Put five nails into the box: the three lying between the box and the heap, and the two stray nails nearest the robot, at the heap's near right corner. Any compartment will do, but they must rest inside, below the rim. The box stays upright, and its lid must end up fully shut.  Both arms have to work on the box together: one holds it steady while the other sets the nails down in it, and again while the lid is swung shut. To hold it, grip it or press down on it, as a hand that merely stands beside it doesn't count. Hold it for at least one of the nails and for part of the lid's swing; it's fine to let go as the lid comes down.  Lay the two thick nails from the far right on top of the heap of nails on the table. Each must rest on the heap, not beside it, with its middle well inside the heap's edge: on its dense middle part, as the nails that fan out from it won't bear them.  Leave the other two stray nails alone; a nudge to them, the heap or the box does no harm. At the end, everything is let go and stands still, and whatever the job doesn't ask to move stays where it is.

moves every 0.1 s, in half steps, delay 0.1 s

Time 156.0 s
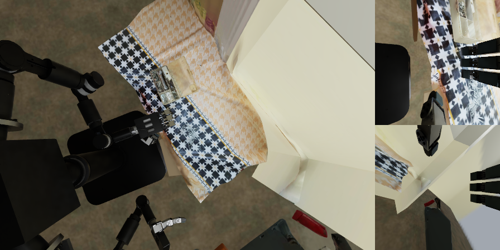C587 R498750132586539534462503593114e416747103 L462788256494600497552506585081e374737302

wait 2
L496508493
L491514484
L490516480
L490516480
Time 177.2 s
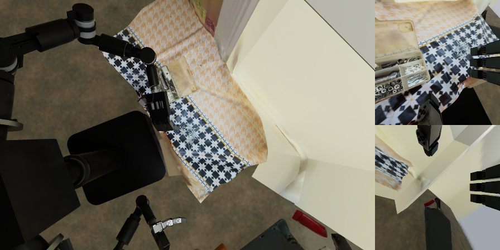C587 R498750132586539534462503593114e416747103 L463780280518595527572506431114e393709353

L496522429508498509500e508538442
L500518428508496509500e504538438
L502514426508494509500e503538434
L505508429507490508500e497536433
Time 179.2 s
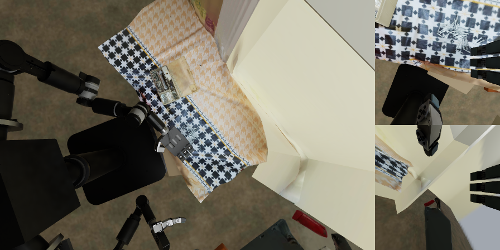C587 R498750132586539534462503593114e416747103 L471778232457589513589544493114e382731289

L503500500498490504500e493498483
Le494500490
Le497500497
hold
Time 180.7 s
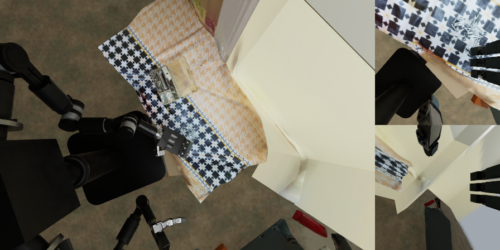C587 R498750132586539534462503593114e416747103 L470782227453588495586546521114e367725262

L490524495
L495514497
L499504498
L492502509
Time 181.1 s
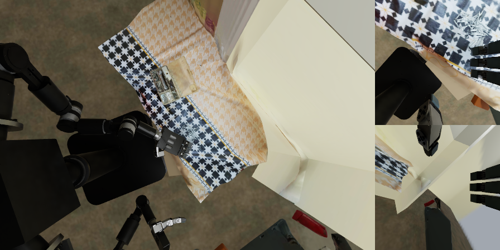C587 R498750132586539534462503593114e416747103 L469785226454589496586546522114e366725261

L486502520
L484502525
L490502516e488528532
L490504516e489530539
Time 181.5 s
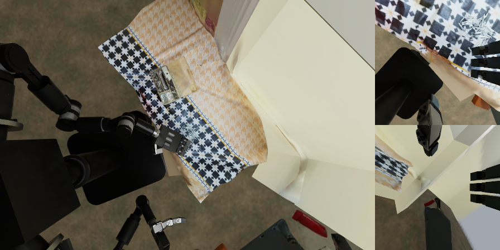C587 R498750132586539534462503593114e416747103 L467785230453588495586547522114e364727263

L487504525
L486502526
L489502518
L492502518500506500500e500524543
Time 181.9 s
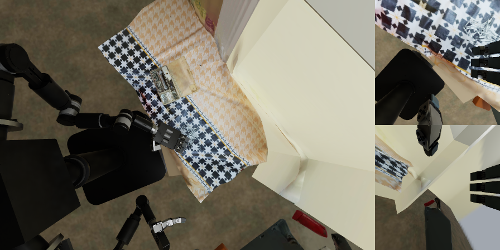C587 R498750132586539534462503593114e416747103 L464785234453588496586546522114e362732269

L491502524500512500500e507532563
L494504524500510500500
L494502521500510500500
L491500526500512500500
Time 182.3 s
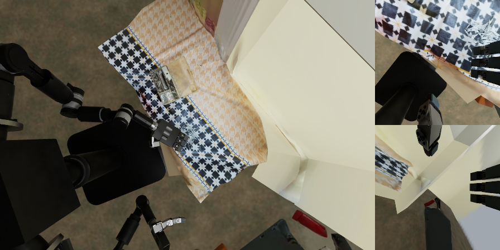C587 R498750132586539534462503593114e416747103 L463785238453588498587546515114e363736278

L492502521501510502500
L494502521501510502500
L494500527500514500500e515514556
L496502520500510500500e510512547
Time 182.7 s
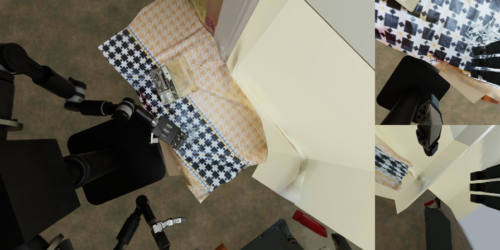C587 R498750132586539534462503593114e416747103 L461785243453588503588547507114e365739288

L496502520500510500500
L493502525500514500500
L494502521500510500500
L494500521500508500500
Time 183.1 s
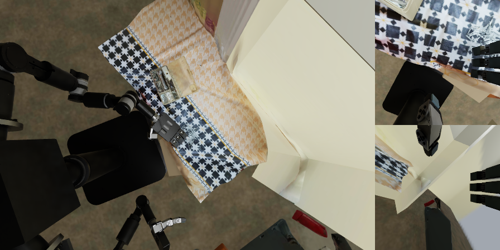C587 R498750132586539534462503593114e416747103 L460785247454588506589546500114e368740296

L493500525500512500500
L495502528500514500500
L495502528501514502500
L496500522501512502500
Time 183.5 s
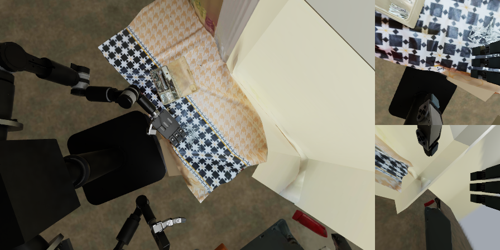C587 R498750132586539534462503593114e416747103 L459785253455588511588546491114e371740304

L497500524500512500500
L497500527500514500500
L495500528500514500500
L495500528500514500500
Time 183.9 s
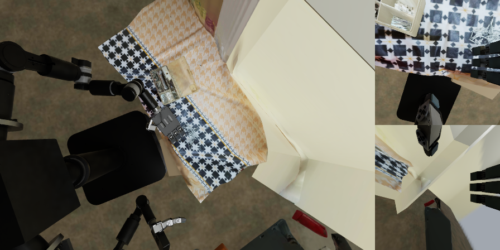C587 R498750132586539534462503593114e416747103 L458785258457589516587546482114e375739311

L496500522500510500500
L499500523500512500500
L498502525500514500500
L498500528498514501500
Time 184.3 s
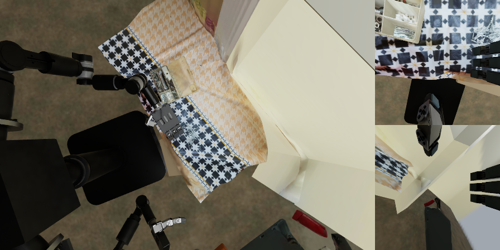C587 R498750132586539534462503593114e416747103 L458785263459589520585546475114e378737315

L498500528498514501500
L497500521501510502500
L499500520501510502500
L501500526500514500500
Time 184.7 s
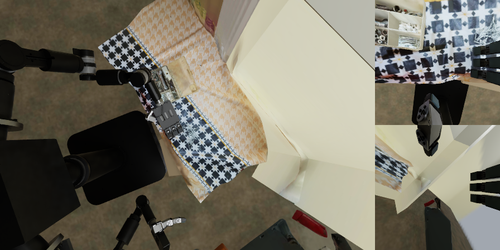C587 R498750132586539534462503593114e416747103 L458785268460589524583546467114e383734320

L501498528500516500500
L498498528500516500500
L499500520498510501500
L500500518498510501500
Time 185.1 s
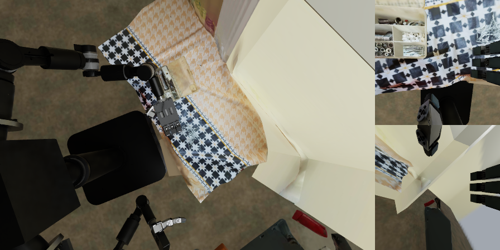C587 R498750132586539534462503593114e416747103 L458785274464589528579545458114e388730323

L501498523500514500500
L500498516501508502500
L502498514501506502500
L502502520500510500500
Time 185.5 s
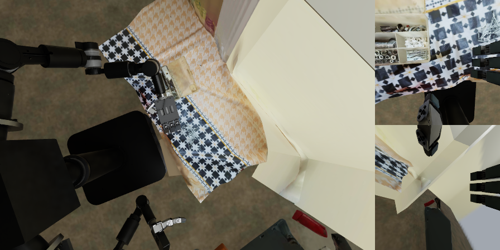C587 R498750132586539534462503593114e416747103 L458785277466589531575546452114e393727324

L500500518500510500500
L504492510
L508488506
L507478505
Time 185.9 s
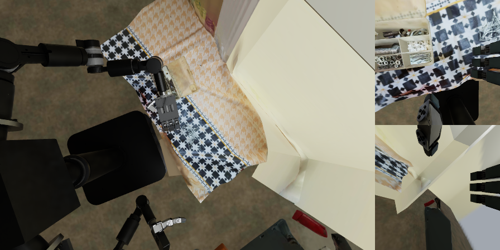C587 R498750132586539534462503593114e416747103 L458785280467588533572546449114e396723325

L507468502
L504466502
L501466502
L501482502
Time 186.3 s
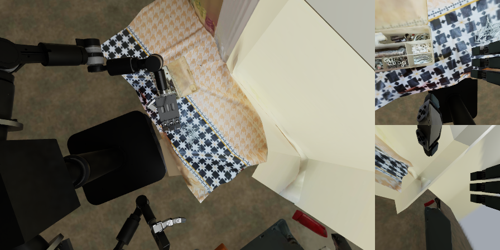C587 R498750132586539534462503593114e416747103 L459779281467588533572547449114e397722326

hold
hold
hold
L503500500e500500503
L511502504504494499500e499498508
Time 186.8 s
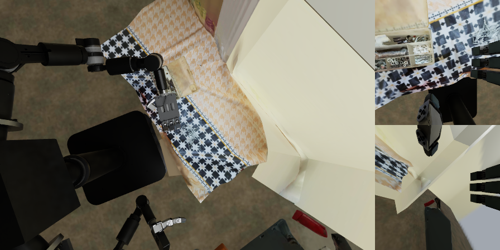C587 R498750132586539534462503593114e416747103 L459777281467588534572547448114e397722327

L522506507511488498500e495498515
L532510509514486495500e497494524
L538508509517482493500e495492531
L542506508516480491500e492490536
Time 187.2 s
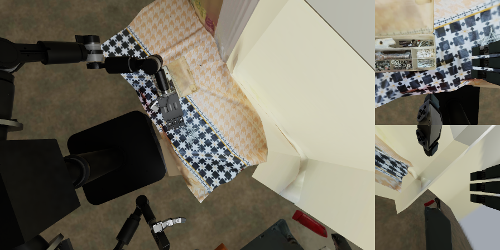C587 R498750132586539534462503593114e416747103 L464778282465586537577549460114e396721330

L541508504514480488500e492488539
L536506498511480485500e487488543
L527504492507482486500e487486546
L518504490502484487500e489484545
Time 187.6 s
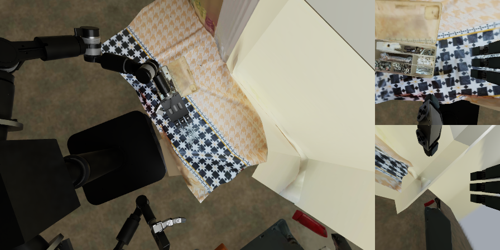C587 R498750132586539534462503593114e416747103 L472779281466585539586545476114e394719339

L508502485499488487500e486484544
L500502482497490487500e488484540
L493502483494492490500e486484536
L490502485495496494500e491486529
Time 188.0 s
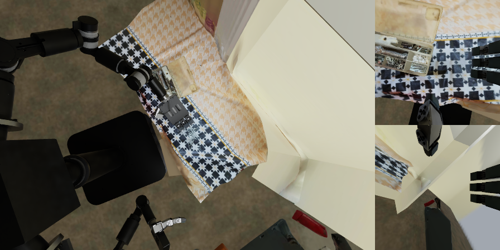C587 R498750132586539534462503593114e416747103 L473780277470589535592537484114e392716347

L488502489496498495500e494488521
L493500495e495494512
Le498498504
hold
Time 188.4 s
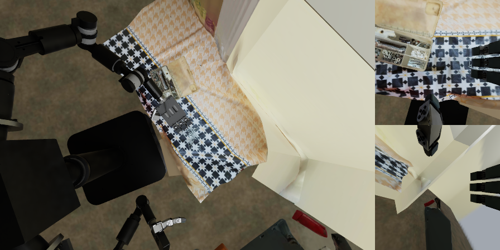C587 R498750132586539534462503593114e416747103 L470780275472591532593534484114e390714351

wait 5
L497508508498502501500
L495514518498506501500
L492514521498506501500
L490514519498506501500
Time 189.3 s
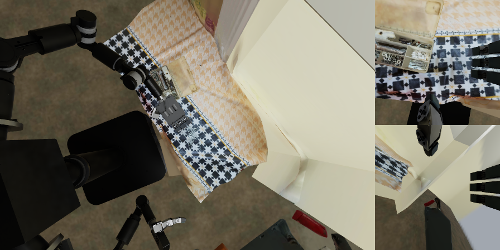C587 R498750132586539534462503593114e416747103 L470782277474591533592534481114e390713352

L493514522498508501500
L492512518498506501500
L491516502
L489522494
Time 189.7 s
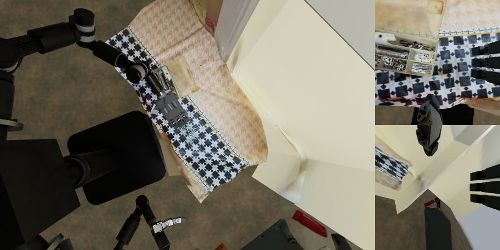C587 R498750132586539534462503593114e416747103 L469784281475591534591533477114e389714353

L488526492
L493516495
L497504497
hold
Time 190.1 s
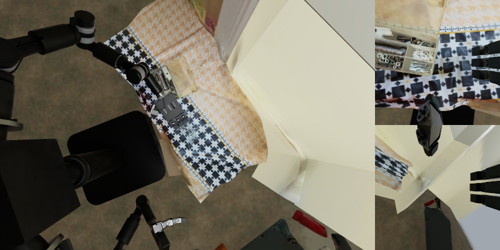C587 R498750132586539534462503593114e416747103 L468788281475591533592533477114e388715352

L496502501500506500500
L491502502500514500500
L489500499498514501500
L489500499498514501500
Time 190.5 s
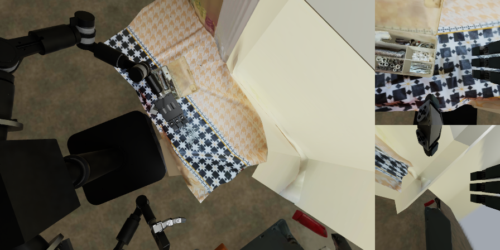C587 R498750132586539534462503593114e416747103 L467788281479591535590532470114e389715351

L486500499500522503500
L483500496500528503500
L482500495498530501500
L500500500500500500500
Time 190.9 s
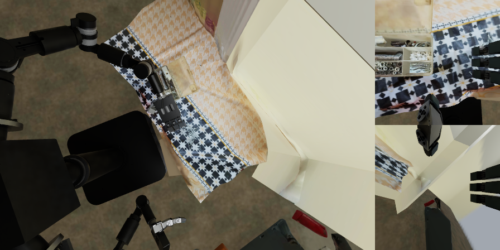C587 R498750132586539534462503593114e416747103 L465788281484591538584533458114e391715349

L500500500500500500500
L496512511503514495500
L494502500
hold
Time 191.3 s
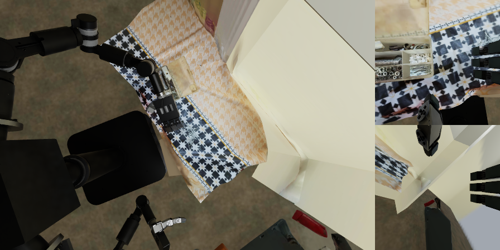C587 R498750132586539534462503593114e416747103 L465788282487591539583532454114e392715348

hold
hold
L503494503501500502466
L508488503501500502466
L508478503
